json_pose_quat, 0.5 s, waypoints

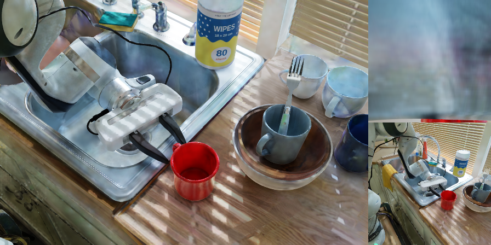R 429 -69 232, -21 -98 -1, 98 -21 -3, 47. Camera 62 -380 900, 51 39 -77, 61 -79 0
{"arm": {"position": [0.429, -0.069, 0.232], "rotation": [0.434, 0.547, 0.454, -0.553], "gripper": 0.047}}

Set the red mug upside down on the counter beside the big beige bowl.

{"arm": {"position": [0.427, -0.074, 0.232], "rotation": [0.442, 0.551, 0.449, -0.546]}}
